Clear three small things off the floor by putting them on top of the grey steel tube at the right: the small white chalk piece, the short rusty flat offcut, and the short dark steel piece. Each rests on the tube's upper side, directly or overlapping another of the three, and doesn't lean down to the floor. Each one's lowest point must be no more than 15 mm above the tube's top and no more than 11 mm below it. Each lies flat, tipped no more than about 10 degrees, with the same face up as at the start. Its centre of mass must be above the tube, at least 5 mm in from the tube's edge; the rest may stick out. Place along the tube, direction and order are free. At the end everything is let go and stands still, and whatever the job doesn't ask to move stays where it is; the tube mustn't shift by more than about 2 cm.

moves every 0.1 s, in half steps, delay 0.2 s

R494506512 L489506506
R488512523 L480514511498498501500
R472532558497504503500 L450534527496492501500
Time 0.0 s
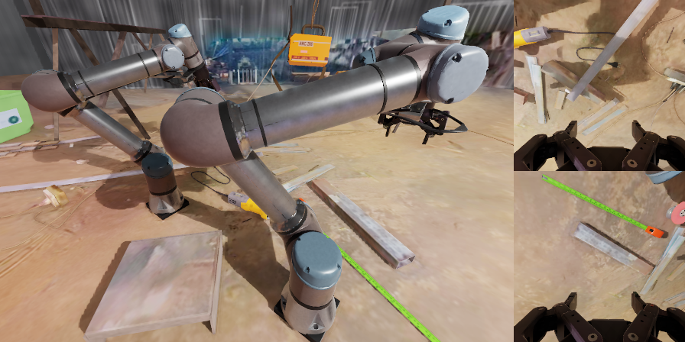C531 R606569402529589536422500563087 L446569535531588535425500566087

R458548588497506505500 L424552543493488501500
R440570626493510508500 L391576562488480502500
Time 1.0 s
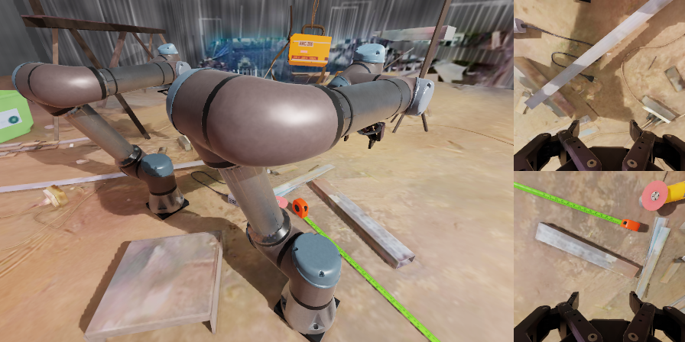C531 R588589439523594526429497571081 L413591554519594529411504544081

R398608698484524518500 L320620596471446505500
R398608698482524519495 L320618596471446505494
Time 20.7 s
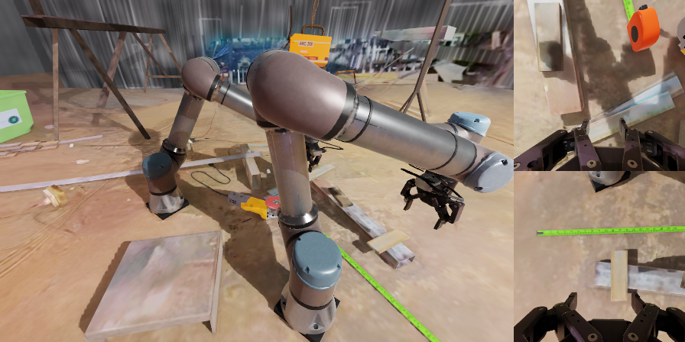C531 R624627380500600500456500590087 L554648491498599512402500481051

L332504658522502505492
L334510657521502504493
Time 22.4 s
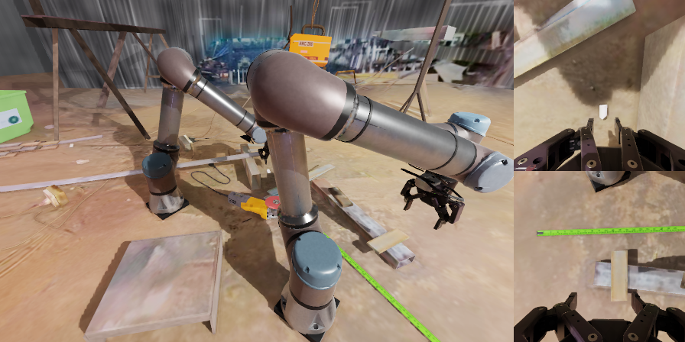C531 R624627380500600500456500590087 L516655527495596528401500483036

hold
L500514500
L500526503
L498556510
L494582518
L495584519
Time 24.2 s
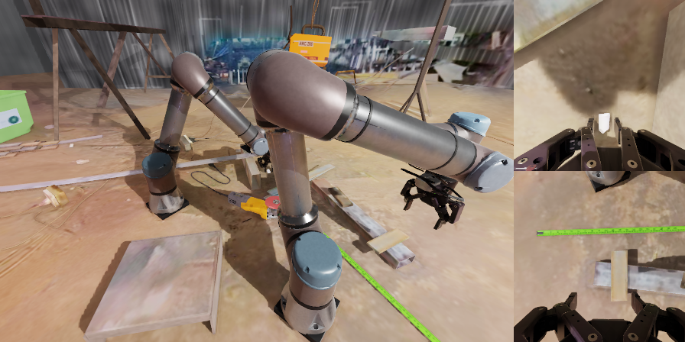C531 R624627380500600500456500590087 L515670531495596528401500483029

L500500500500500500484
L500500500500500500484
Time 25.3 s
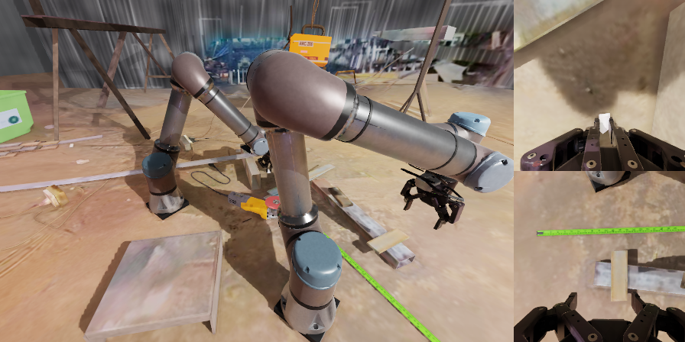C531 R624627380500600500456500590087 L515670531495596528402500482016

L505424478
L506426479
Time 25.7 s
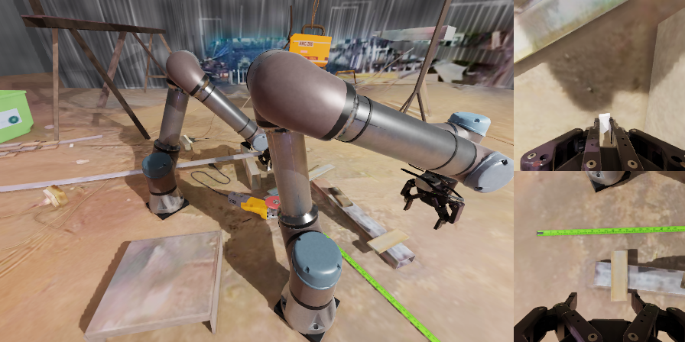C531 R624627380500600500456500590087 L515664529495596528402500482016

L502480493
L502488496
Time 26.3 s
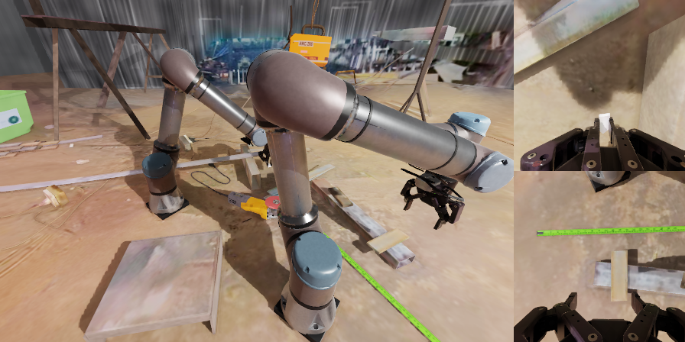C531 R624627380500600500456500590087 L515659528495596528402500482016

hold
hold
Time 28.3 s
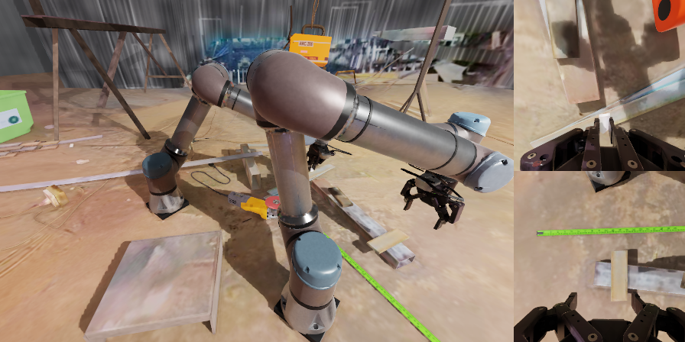C531 R624627380500600500456500590087 L569647493495596528402500482016

L548568467
L523558481
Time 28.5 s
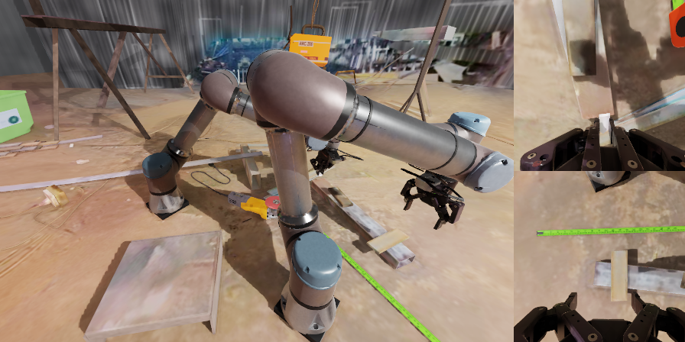C531 R624627380500600500456500590087 L578651488495596528402500482016

L512540490
L506526495
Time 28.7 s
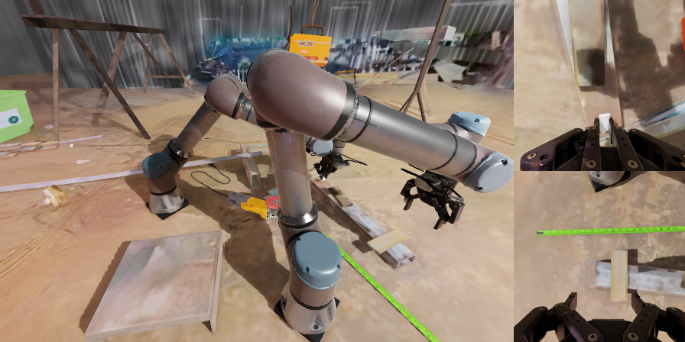C531 R624627380500600500456500590087 L581655485495596528402500482016

L503516497
L502510499
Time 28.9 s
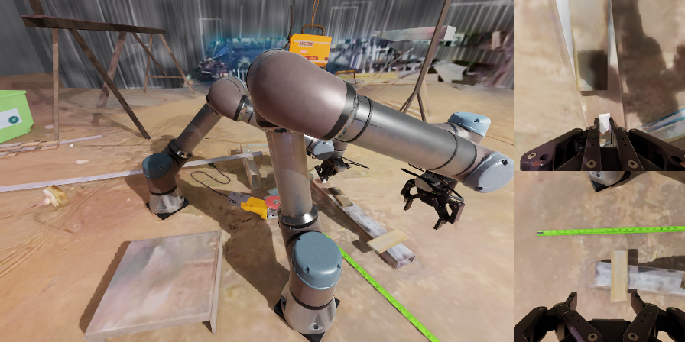C531 R624627380500600500456500590087 L582657485495596528402500482016

L500508500
L500506500
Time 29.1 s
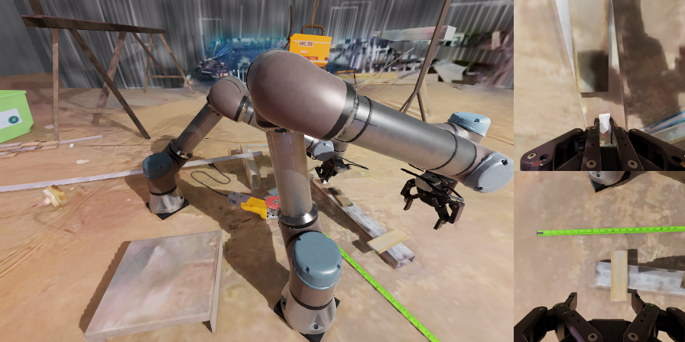C531 R624627380500600500456500590087 L582658485495596528402500482016

L500506500
hold
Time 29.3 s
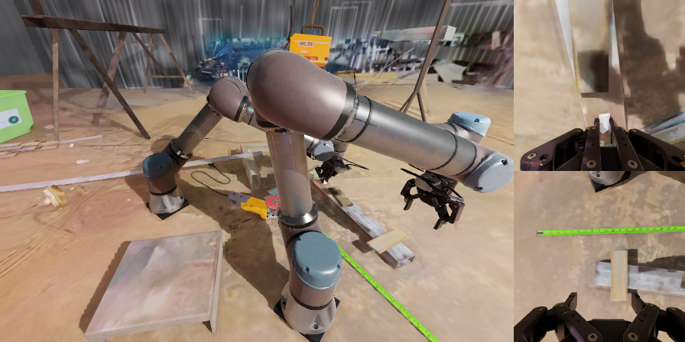C531 R624627380500600500456500590087 L582659485495596528402500482016

hold
hold
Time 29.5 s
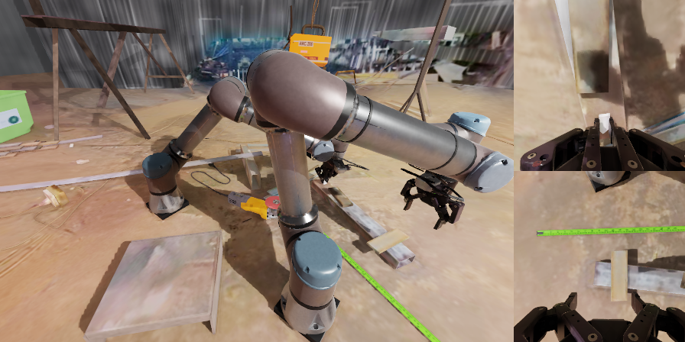C531 R624627380500600500456500590087 L582659485495596528402500482016

hold
hold
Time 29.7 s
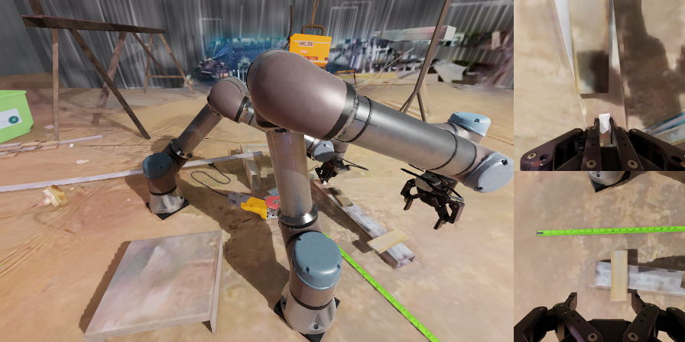C531 R624627380500600500456500590087 L582659485495596528402500482016

hold
L500498500500500500520
L500498500500500500520
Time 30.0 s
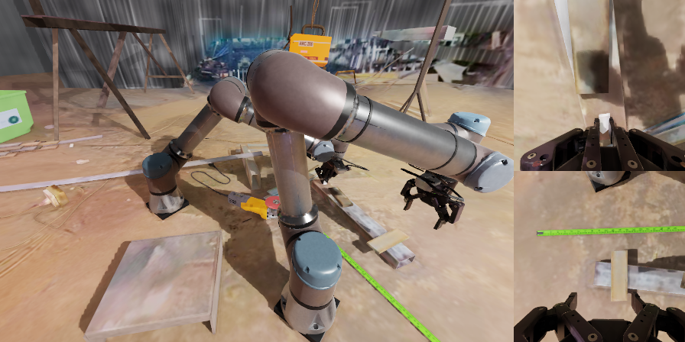C531 R624627380500600500456500590087 L582659485495596528402500482016

L500498500500500500520
L500498500500500500520
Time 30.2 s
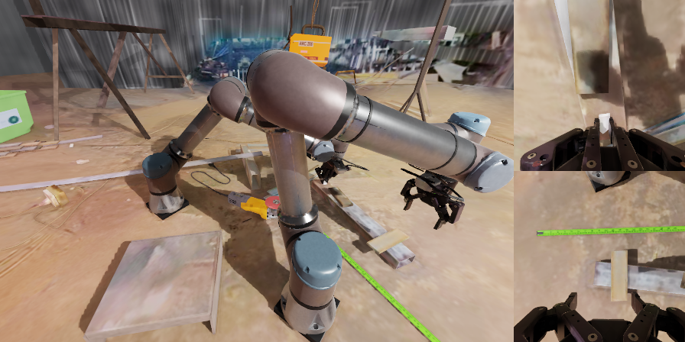C531 R624627380500600500456500590087 L582659485495596528402500482016

L500498500500500500511
hold
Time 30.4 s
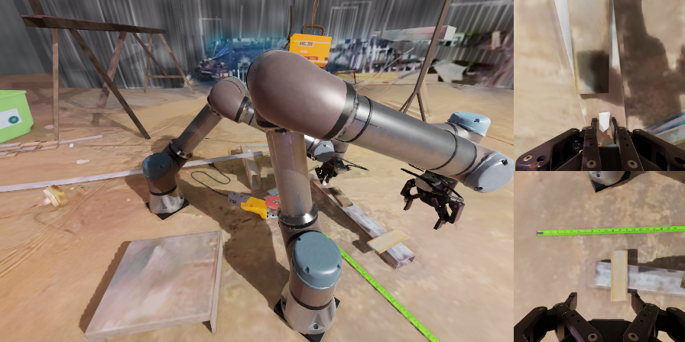C531 R624627380500600500456500590087 L582659485495596528402500482031

hold
hold
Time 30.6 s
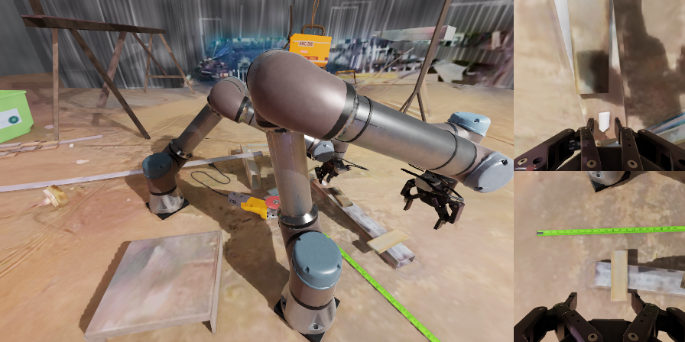C531 R624627380500600500456500590087 L582659485495596528402500482036

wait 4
L500488500
L500480500
L497448500500500500507
L496420501500500500507
L481382508500500500530
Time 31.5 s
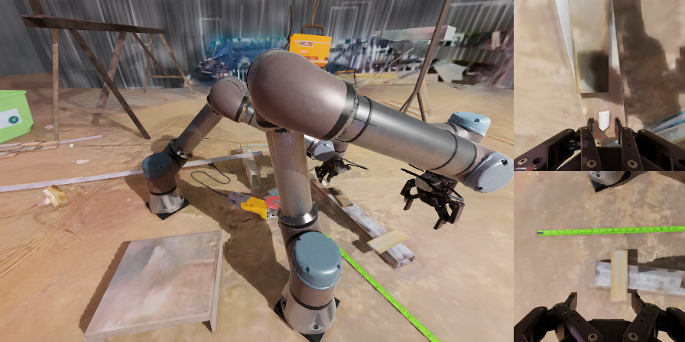C531 R624627380500600500456500590087 L582658485495596528402500482036

L464352513500500500530
L448350521500500500539
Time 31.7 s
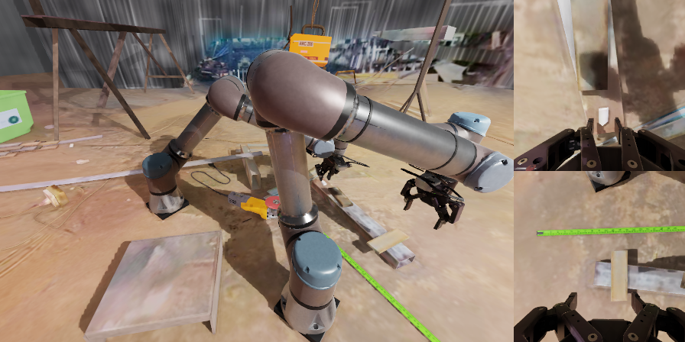C531 R624627380500600500456500590087 L582654485495596528402500482040

L435356527500500500539
L438388525500500500530
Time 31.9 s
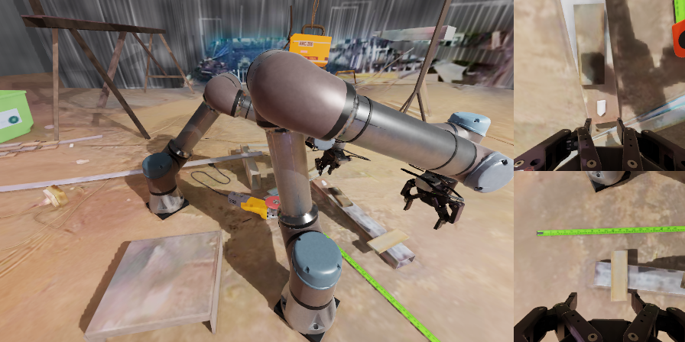C531 R624627380500600500456500590087 L580646485495596528402500482051

L445418521498500501521
L461448516498500501508
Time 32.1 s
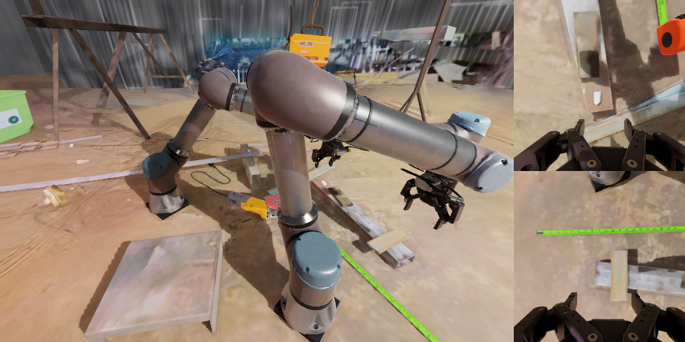C531 R624627380500600500456500590087 L577636487495596528402500482073

L476472509498500501505
L487486506
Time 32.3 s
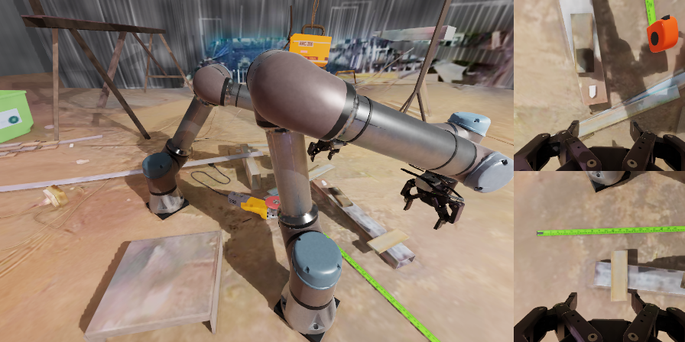C531 R624627380500600500456500590087 L573631488495596527402500482085

L493496503
L496500501
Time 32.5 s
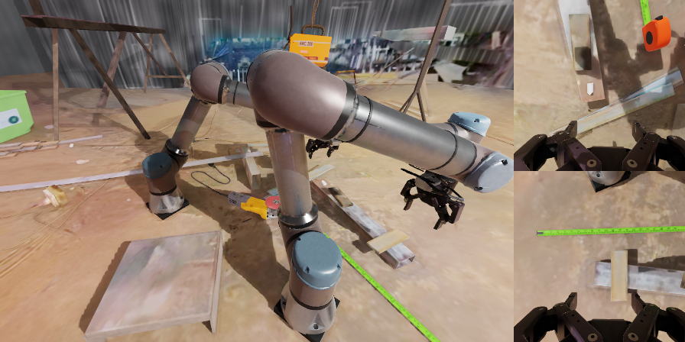C531 R624627380500600500456500590087 L572628489495596527402500482088

hold
hold
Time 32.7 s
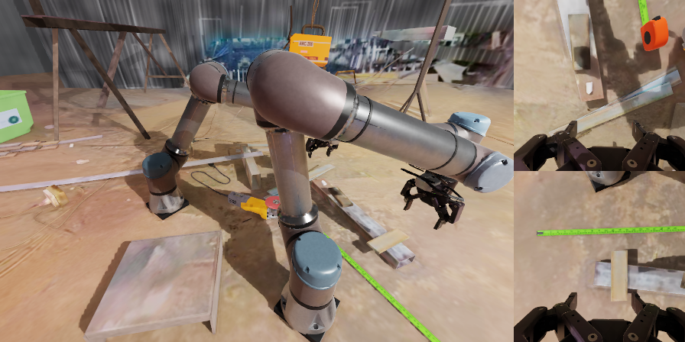C531 R624627380500600500456500590087 L571628489495596527402500482088

hold
hold
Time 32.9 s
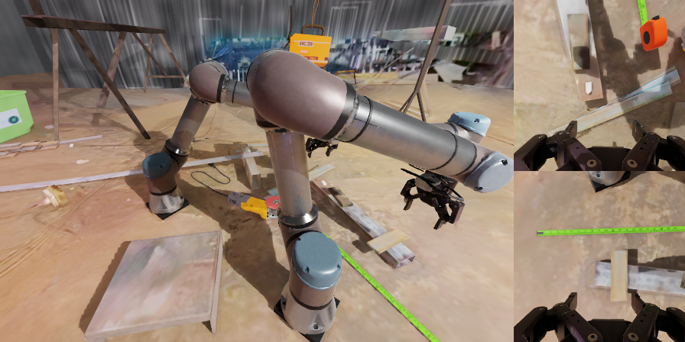C531 R624627380500600500456500590087 L571628489495596527402500482088

hold
hold
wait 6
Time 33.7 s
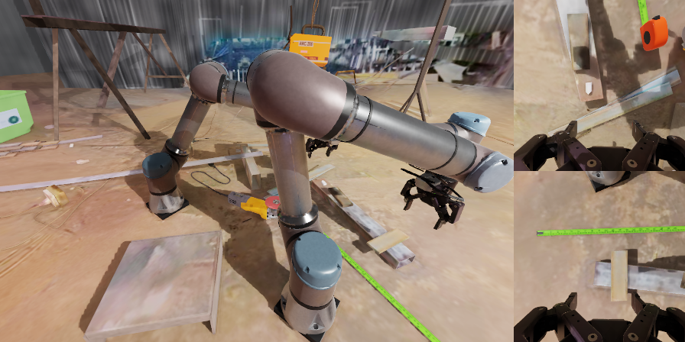C531 R624627380500600500456500590087 L571628489495596527402499482088

hold
hold
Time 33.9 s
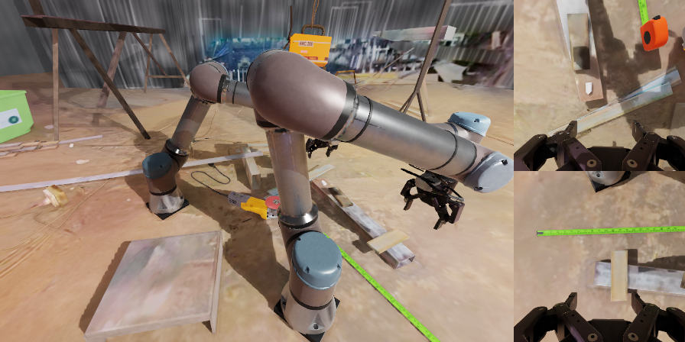C531 R624627380500600500456500590087 L571628489495596527402499482088

hold
hold
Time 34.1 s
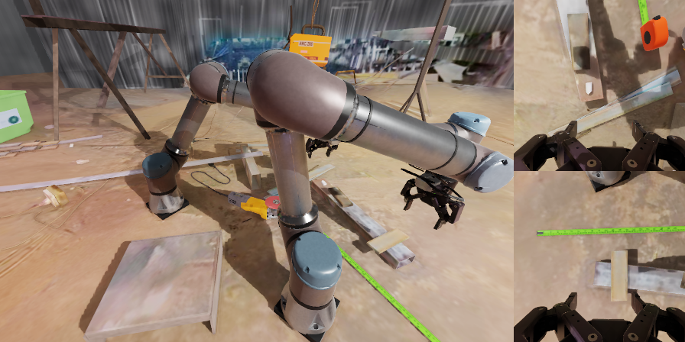C531 R624627380500600500456500590087 L571628489495596527402500482088

hold
hold
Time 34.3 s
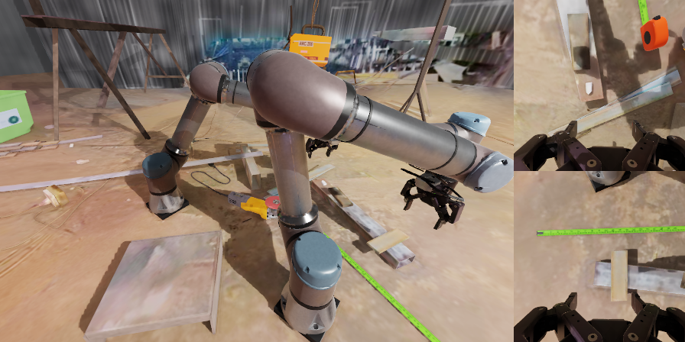C531 R624627380500600500456500590087 L571628489495596527402500482088

done
